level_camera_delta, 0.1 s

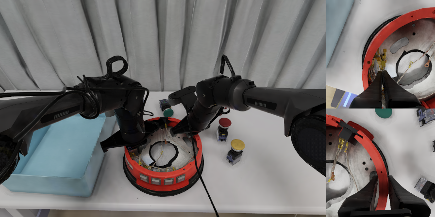R 82 491 454, -12 94 32, 88 -5 47, 17. L -72 475 374, 2 99 13, 90 -7 43, 1. Camera 552, 0 66 75, 100 1 0

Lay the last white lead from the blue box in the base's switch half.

R503504498497503500495 L495506497498501502513
